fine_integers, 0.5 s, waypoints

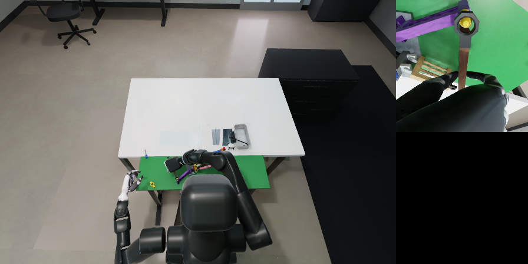R 427 169 78, 33 17 -93, -43 90 2, 11, tips 3 95 165, 2 129 183, -10 96 122, -27 101 119, -48 106 117. L 360 339 169, 51 -86 1, 78 46 41, 20, tips -4 104 163, -3 145 171, 7 110 114, 24 113 115, 42 111 114. Camera -88 40 1249, 56 -3 -83, -4 -100 1
42716,16872,7840,-5997,27070,1410,1147,255,9539,16470,154,12882,18333,-1044,9593,12164,-2725,10117,11928,-4782,10594,11747,36010,33888,16881,10597,11800,-4822,2040,-436,10381,16315,-298,14516,17132,661,10974,11420,2430,11254,11544,4229,11063,11364

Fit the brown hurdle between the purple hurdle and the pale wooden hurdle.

42662,16921,6883,-6236,26975,1424,0,255,9502,16486,154,12866,18328,-1043,9594,12159,-2725,10117,11928,-4782,10594,11746,36015,33892,16900,10593,11791,-4823,2595,-432,10445,16294,-297,14459,17116,661,10974,11419,2430,11254,11543,4229,11063,11363
